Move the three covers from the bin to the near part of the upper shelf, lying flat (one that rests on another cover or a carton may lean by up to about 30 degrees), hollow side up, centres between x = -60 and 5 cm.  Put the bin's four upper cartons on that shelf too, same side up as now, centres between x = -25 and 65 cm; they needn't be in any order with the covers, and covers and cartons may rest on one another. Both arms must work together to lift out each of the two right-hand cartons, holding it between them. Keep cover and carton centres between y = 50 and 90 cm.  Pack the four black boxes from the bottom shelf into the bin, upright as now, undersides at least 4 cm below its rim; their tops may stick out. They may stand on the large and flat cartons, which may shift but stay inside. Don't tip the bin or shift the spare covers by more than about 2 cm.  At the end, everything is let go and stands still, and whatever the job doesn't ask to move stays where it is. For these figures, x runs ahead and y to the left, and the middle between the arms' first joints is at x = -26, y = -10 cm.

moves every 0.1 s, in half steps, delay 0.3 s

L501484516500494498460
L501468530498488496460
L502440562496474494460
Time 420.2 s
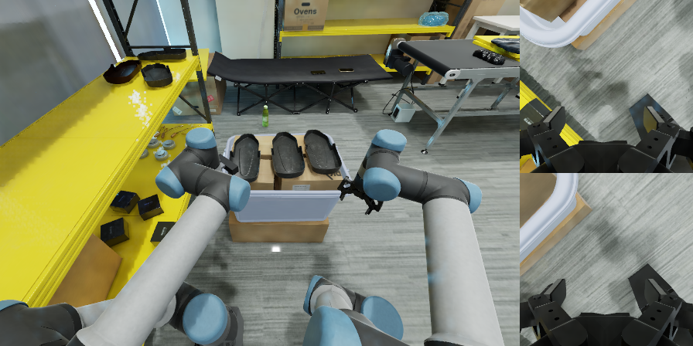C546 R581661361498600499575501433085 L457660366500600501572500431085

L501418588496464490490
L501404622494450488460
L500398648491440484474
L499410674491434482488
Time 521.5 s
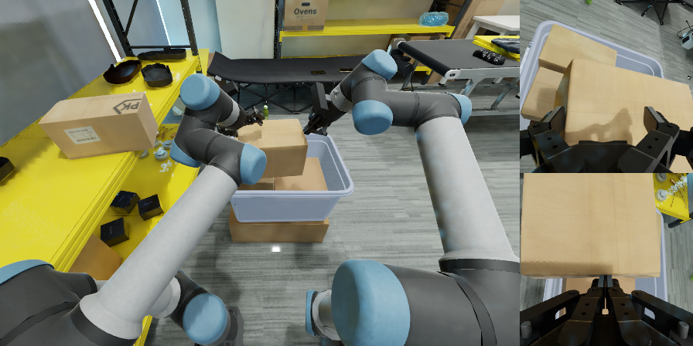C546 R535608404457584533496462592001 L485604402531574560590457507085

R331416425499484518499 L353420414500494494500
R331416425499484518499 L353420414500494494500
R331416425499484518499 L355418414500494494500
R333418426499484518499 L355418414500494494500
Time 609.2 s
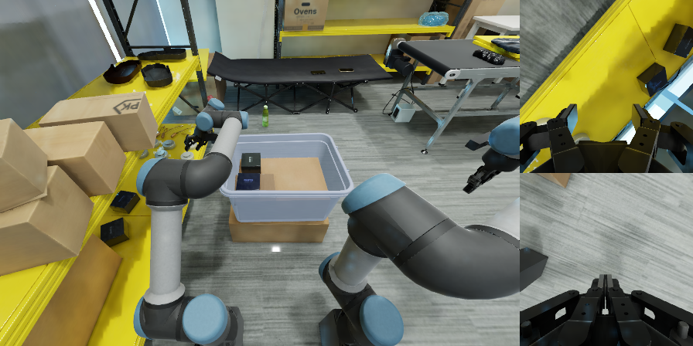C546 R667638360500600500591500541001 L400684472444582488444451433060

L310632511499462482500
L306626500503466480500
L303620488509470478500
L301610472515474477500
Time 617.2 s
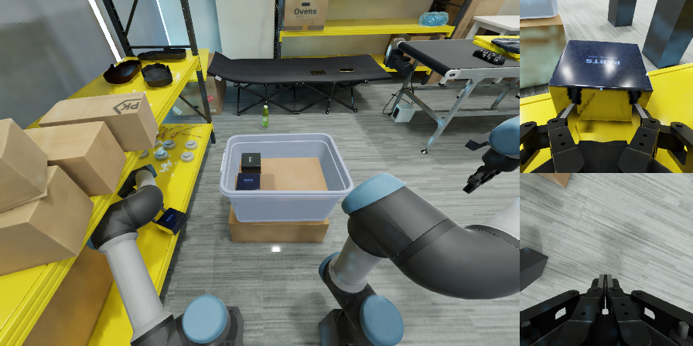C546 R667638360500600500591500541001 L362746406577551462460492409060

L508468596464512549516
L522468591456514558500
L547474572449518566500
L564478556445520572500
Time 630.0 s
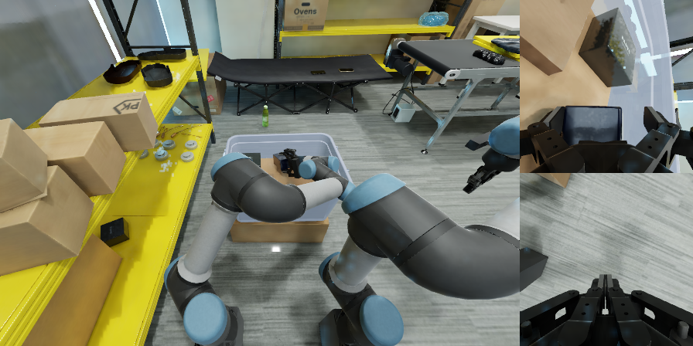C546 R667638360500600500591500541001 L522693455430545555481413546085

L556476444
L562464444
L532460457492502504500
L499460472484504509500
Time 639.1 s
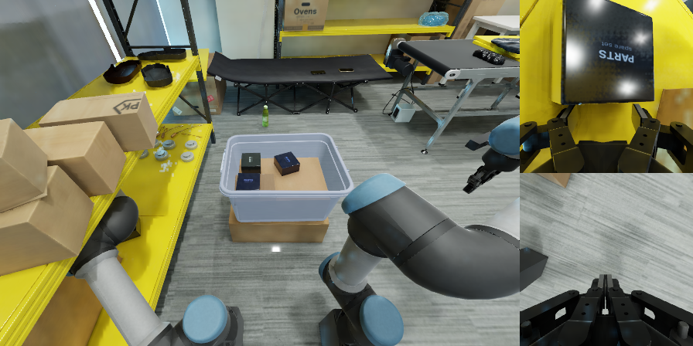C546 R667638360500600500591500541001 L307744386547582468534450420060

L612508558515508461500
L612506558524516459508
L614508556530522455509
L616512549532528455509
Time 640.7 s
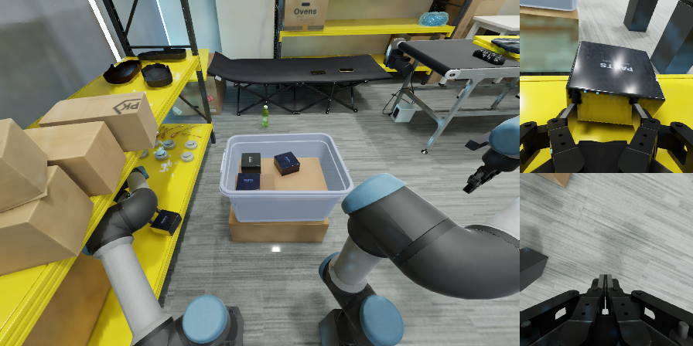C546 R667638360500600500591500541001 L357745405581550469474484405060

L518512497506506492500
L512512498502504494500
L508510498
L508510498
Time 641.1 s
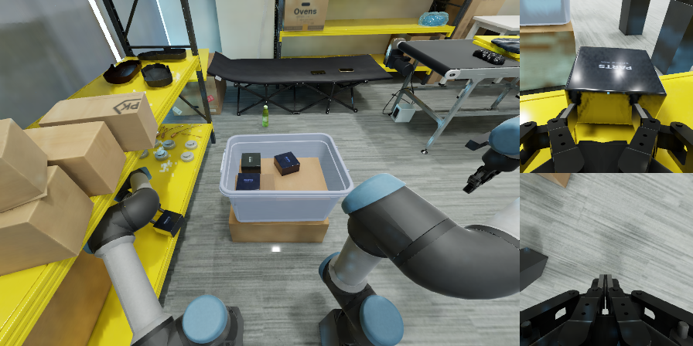C546 R667638360500600500591500541001 L361745405583547469468493405060

L506510500
L504508500
L502506500
hold
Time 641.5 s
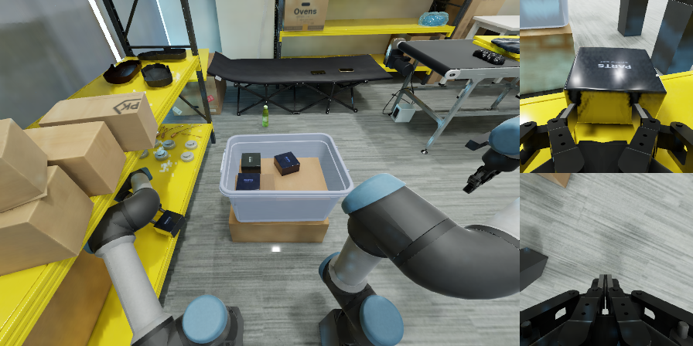C546 R667638360500600500591500541001 L362745405583546468467495406060

hold
hold
hold
hold
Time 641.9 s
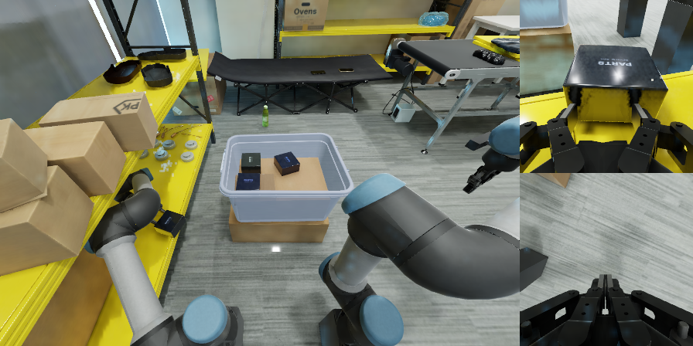C546 R667638360500600500591500541001 L362747405583545467466494406060

L497492514496502508525
L491486526491504514525
L484476551481510527525
L479466569475512537525
L489462576466518547516
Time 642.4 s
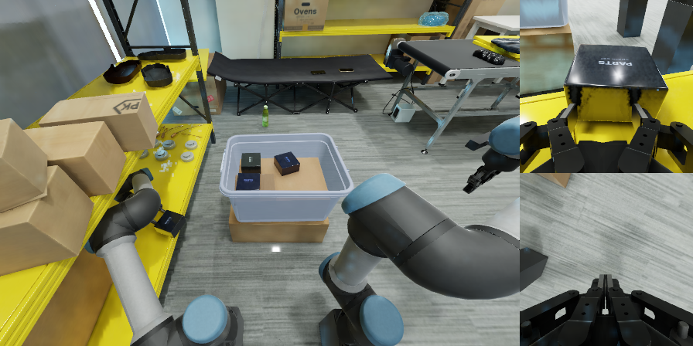C546 R667638360500600500591500541001 L362747405583545467466494406060

L501460578458522556500
L525464565452524562500
L544470554447526566500
L562476538445528570500
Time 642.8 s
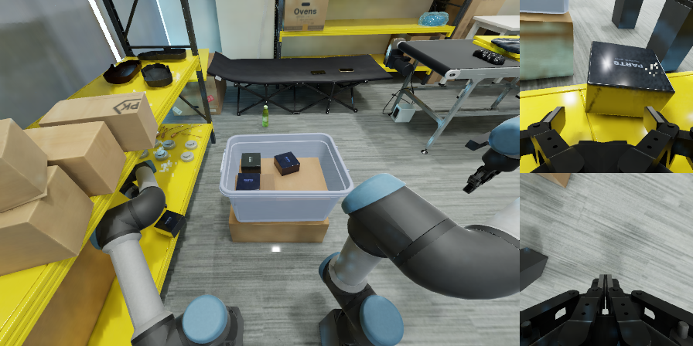C546 R667638360500600500591500541001 L360743412574552458463480409085

L573480525443530570500
L582486509443530572500
L588484497443530572500
L593486484443530572500
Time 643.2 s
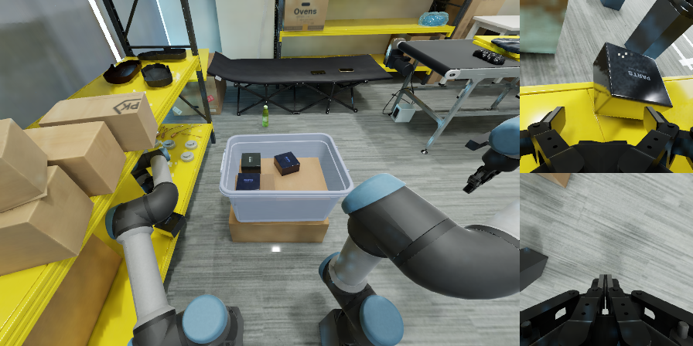C546 R667638360500600500591500541001 L365739419554558439463451421085

L597486478443530572500
L593488474445530568500
L589488474449528566500
L573498475456524556500
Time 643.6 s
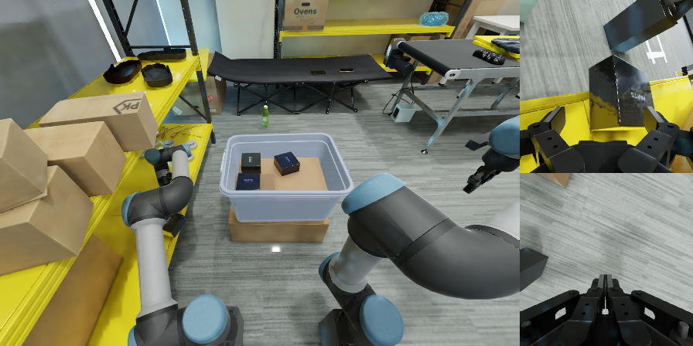C546 R667638360500600500591500541001 L375739419528553420473424441085

L559508476464520545500
L539528476475514531500
L521548475485508519500
L509552466492504510500
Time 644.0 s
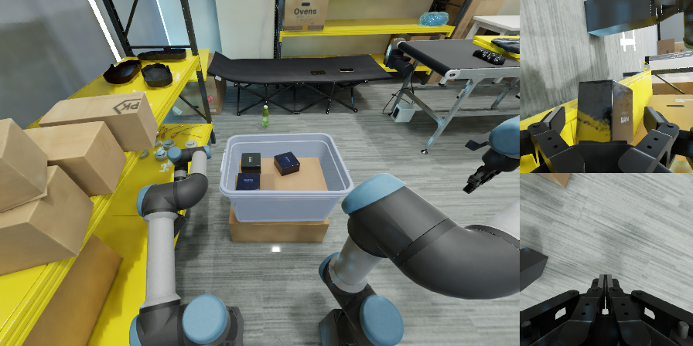C546 R667638360500600500591500541001 L385738417508540409488409459085

L502552458496502506500
L499540464
L499522474
L499510486
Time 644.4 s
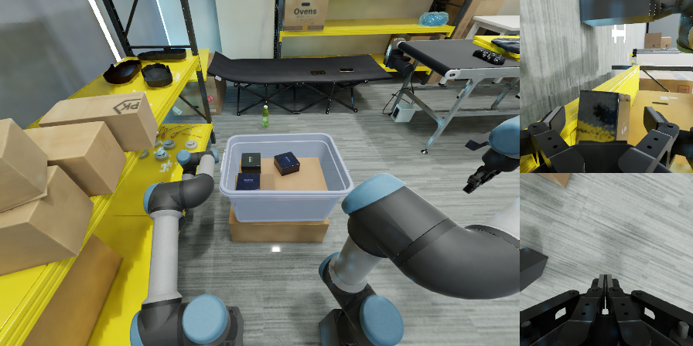C546 R667638360500600500591500541001 L389743413498531405498405469085

L498502492
L498496496
L498494498
L498494500
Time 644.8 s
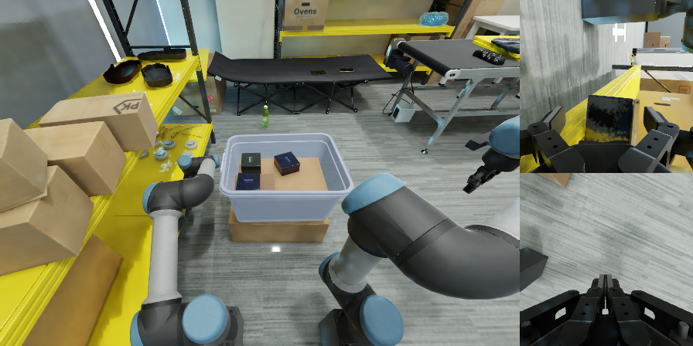C546 R667638360500600500591500541001 L389747410497530405499405470085

L498494500
hold
hold
hold
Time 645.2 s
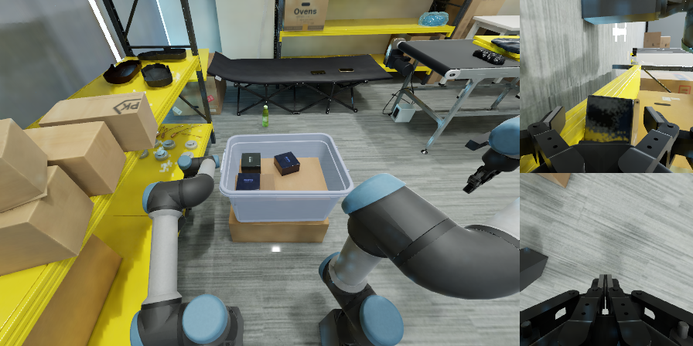C546 R667638360500600500591500541001 L389747410497530405499405470085

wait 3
L501502482
L501502464
L500502448
L500502438
L497500432
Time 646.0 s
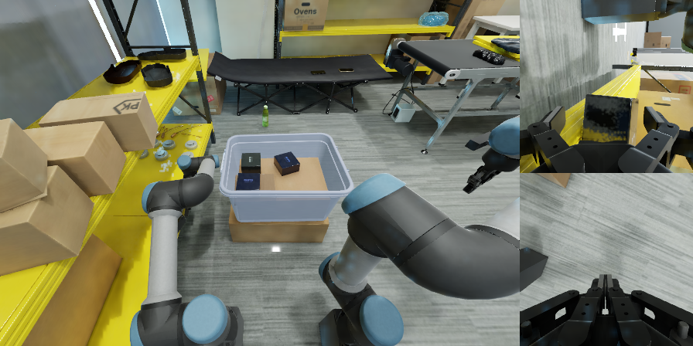C546 R667638360500600500591500541001 L389746409497531405500405469085

L497500430
L498498446
L499496464500500498500
L497484480500500494500
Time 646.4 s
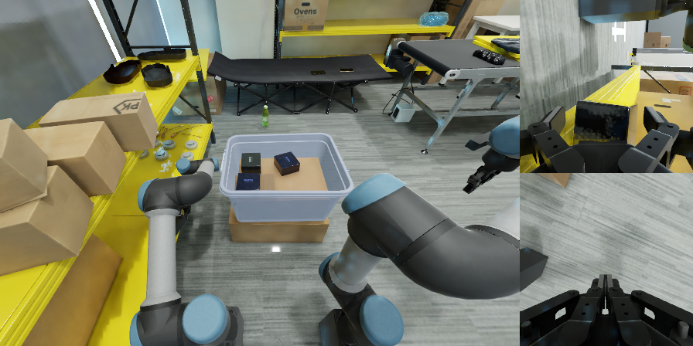C546 R667638360500600500591500541001 L389746403497531405500405469085

L498474490500500492500
L496464494500500490479
L494456496500500488479
L494456498500500490460
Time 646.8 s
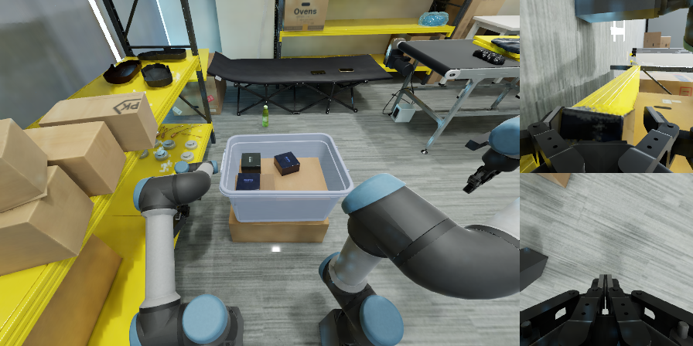C546 R667638360500600500591500541001 L389746397498531405499405469085

L494456498500500490460
L496462500500500492460
L496468502500500492460
L498476502500500494460
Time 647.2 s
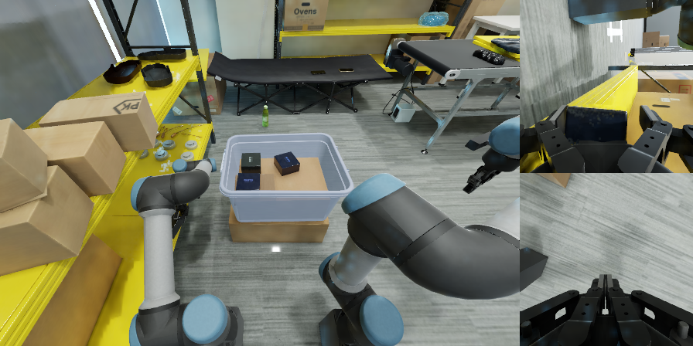C546 R667638360500600500591500541001 L388741397499530405495405470070

L500484502500500496460
L500490502500500498460
L500494502
L500496502
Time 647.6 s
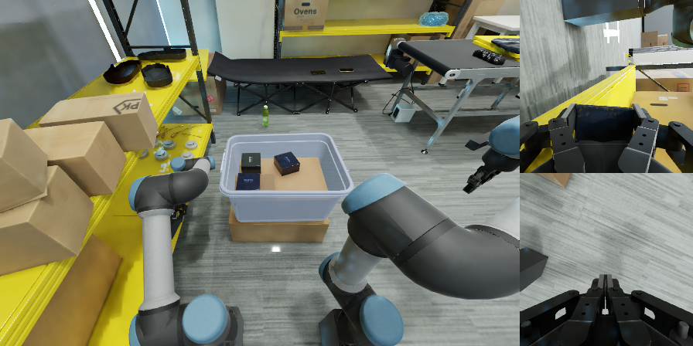C546 R667638360500600500591500541001 L387738396499530405492405470058

L500496502
hold
hold
hold
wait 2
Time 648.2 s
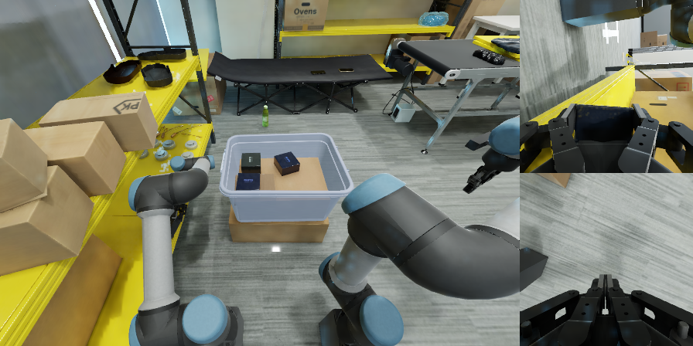C546 R667638360500600500591500541001 L387737397500530405491405470058

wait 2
L500492510
L501482520
L503460532500504498490
L506446540500510498490
L512414554504516496490
L517386565508524494490
L531356577518532491490
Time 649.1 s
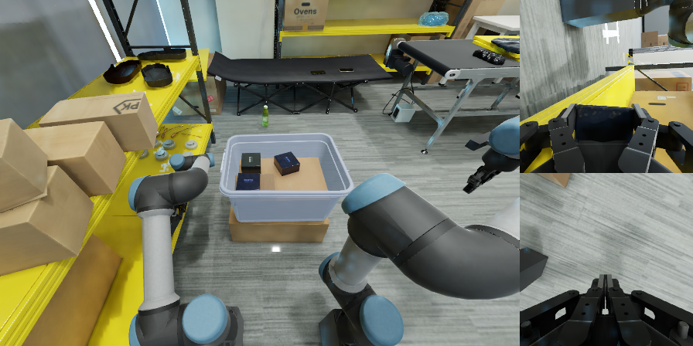C546 R667638360500600500591500541001 L387734399500531405491405470058

L545336582526538489490
L561324584533550485490
L575318581539560478490
L587318579541568476490
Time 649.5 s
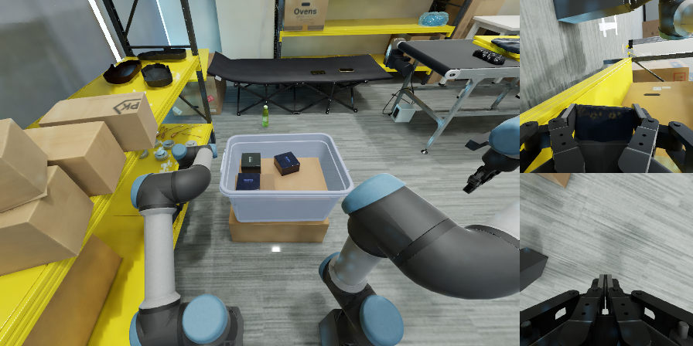C546 R667638360500600500591500541001 L389721406492534406486406467058

L597320574541574476490
L611324570536570489490
L623326565532566499490
L634332561523558513490
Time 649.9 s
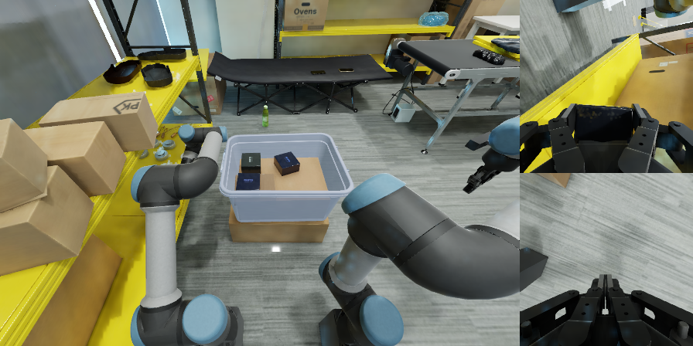C546 R667638360500600500591500541001 L397700416475549416470414458058

L642338556517554521490
L656352548509548526490
L668362539503546528490
L687378527493544528490
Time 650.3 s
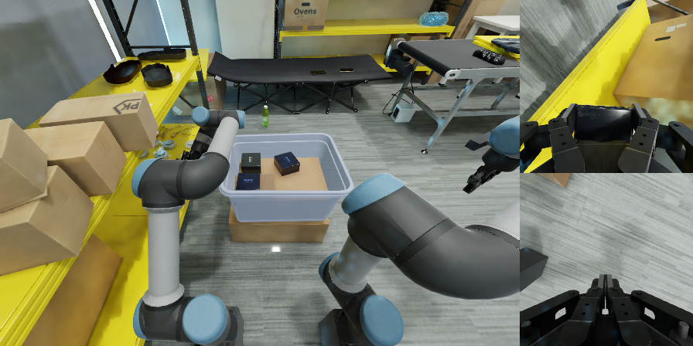C546 R667638360500600500591500541001 L411678424456560433457421457058

L703392516487544527490
L712414504485540525490
L718432495483538521490
L720460489484534511490
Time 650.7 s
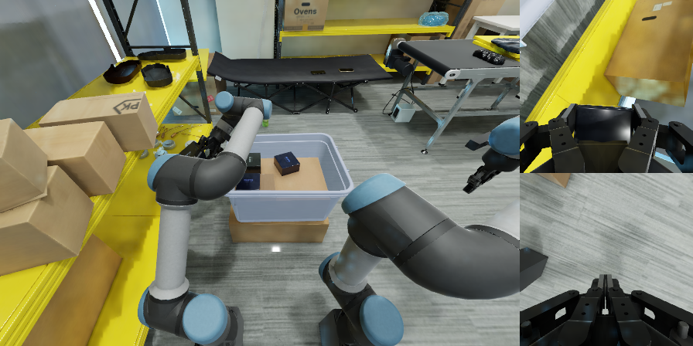C546 R667638360500600500591500541001 L431661429437555445458417464058

L722482483486532501490
L725510481490530488490
L729534479489528478490
L733550477493526470490
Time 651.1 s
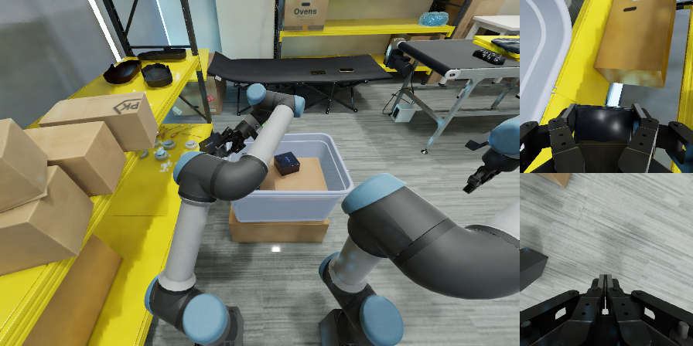C546 R667638360500600500591500541001 L453652429426547452460412475058

L739560473495522466490
L741564459495520466490
L740564447495520466490
L736566435491522468490
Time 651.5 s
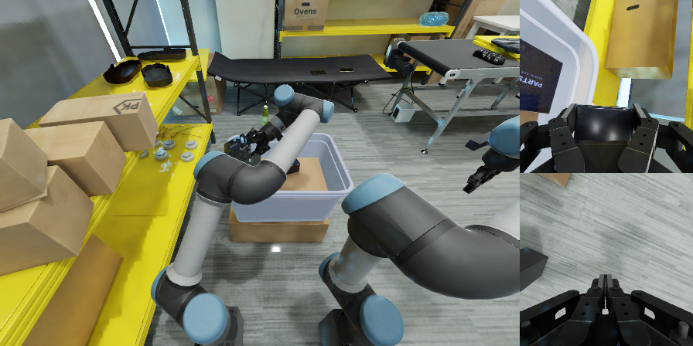C546 R667638360500600500591500541001 L483653427424551460451414485058

L733568427489524470490
L700580434489522474490
L666592441491518478490
L610610452495512486490
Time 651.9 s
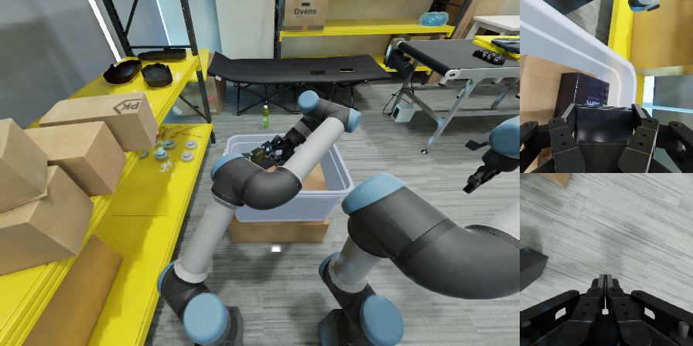C546 R667638360500600500591500541001 L511660421429561465438422491058

L564628459496508492490
L531624467498504496490
L509614472
L499598476
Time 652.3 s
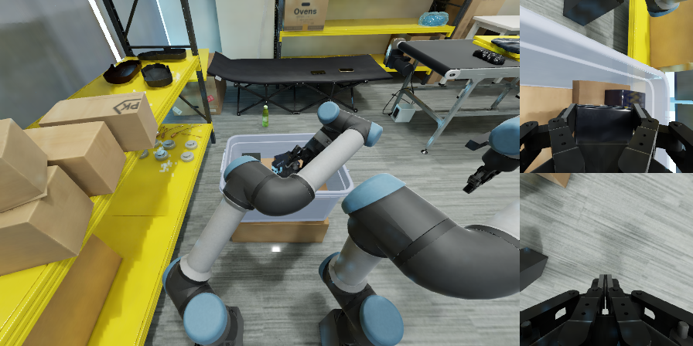C546 R667638360500600500591500541001 L532669414432566468431428498058

L495586480
L495562484
L498542490
L500524492
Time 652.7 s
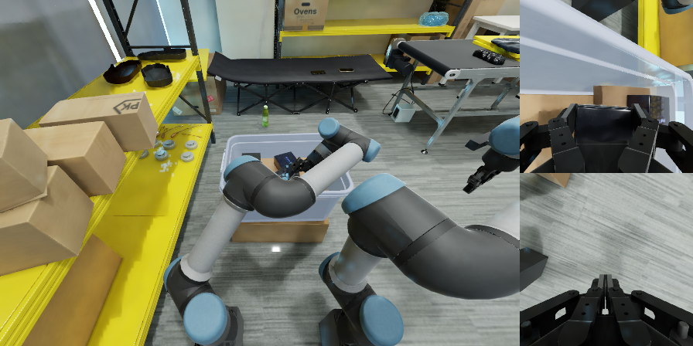C546 R667638360500600500591500541001 L534683411433567468430429500058

L500514496
L502508496
L502506498
L502504498
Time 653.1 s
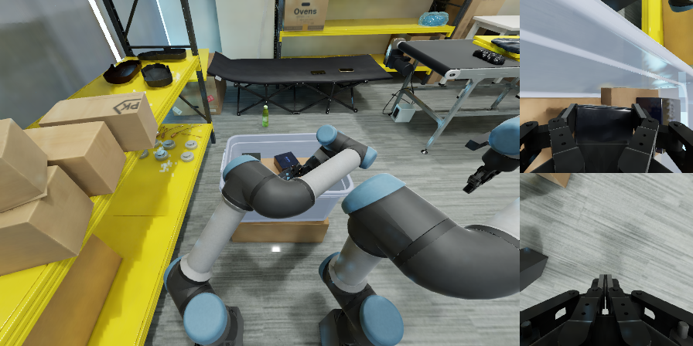C546 R667638360500600500591500541001 L533688409433567468430429500058

hold
hold
hold
hold
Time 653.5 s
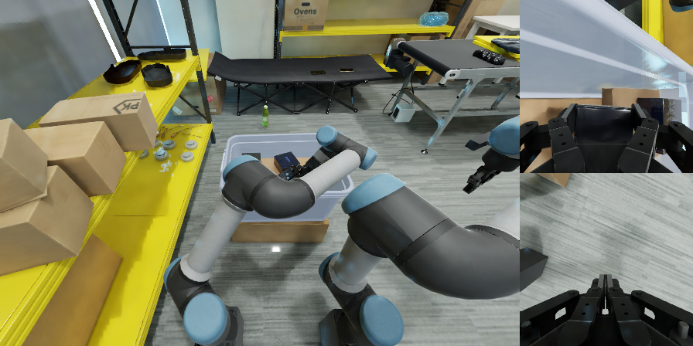C546 R667638360500600500591500541001 L533689409433567468430429500058

hold
L500500500500500500527
L500500500500500500527
L500500500500500500527
L500500500500500500527
L500500500500500500527
L500500500500500500513
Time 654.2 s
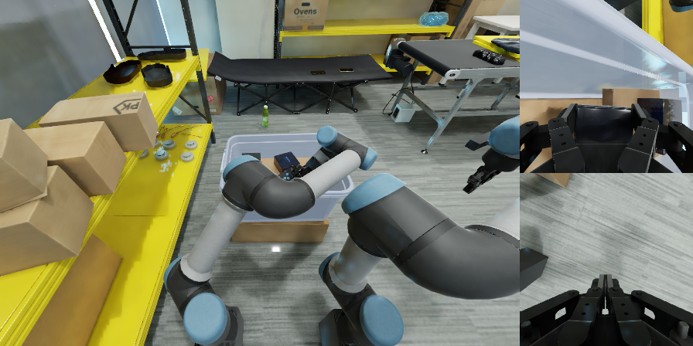C546 R667638360500600500591500541001 L533689409433567468430429500058

hold
hold
hold
hold
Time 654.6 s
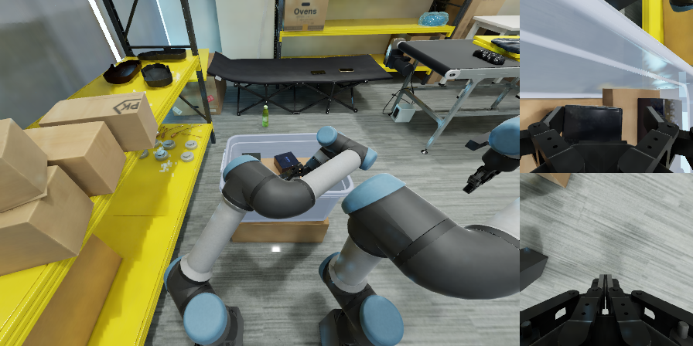C546 R667638360500600500591500541001 L534689409433567468430429500084

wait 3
L514514499
L530528501
L538542501
L544552502
L542554502
L540552504
L549522512
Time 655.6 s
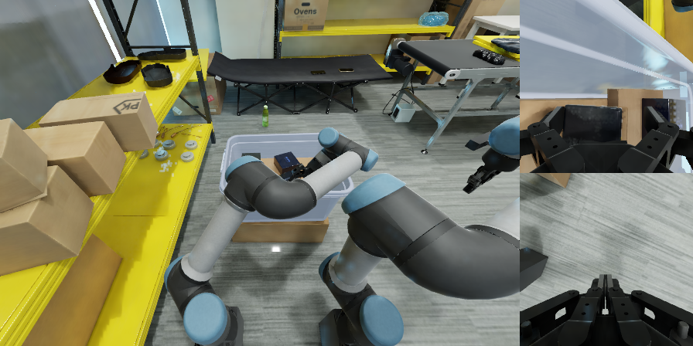C546 R667638360500600500591500541001 L536692409433567468430429500085

L557492520
L565466525
L567448529
L545436524
